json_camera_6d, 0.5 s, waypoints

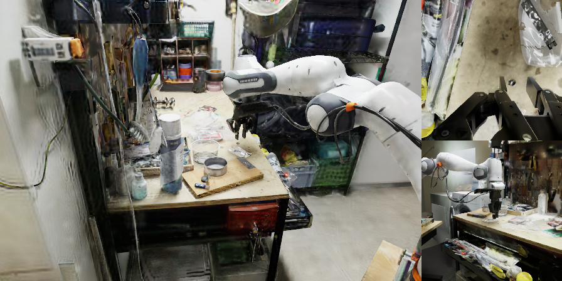R 130 -19 1223, -1 88 48, -91 20 -38, 33. Camera 564, 1 -90 -44
{"arm": {"position": [0.130, -0.019, 1.223], "rotation": [0.425, 0.439, -0.792, -0.905, 0.198, -0.375], "gripper": 0.033}}

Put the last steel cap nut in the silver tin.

{"arm": {"position": [0.121, -0.014, 1.238], "rotation": [0.455, 0.459, -0.763, -0.889, 0.195, -0.414], "gripper": 0.033}}
